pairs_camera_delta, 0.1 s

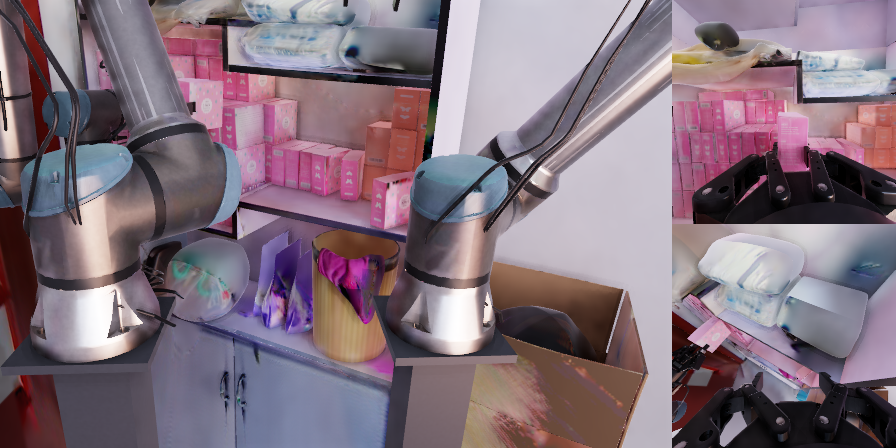R 62 -398 868, -11 62 78, 99 4 11, 88. L -340 -263 1053, 35 -26 90, 93 18 -31, 39. Camera 373, 5 -94 -35

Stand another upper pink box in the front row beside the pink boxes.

L: position x=-100 y=-50 z=+17 rotation rx=+2.6 ry=-5.0 rz=-2.5 grip=-39
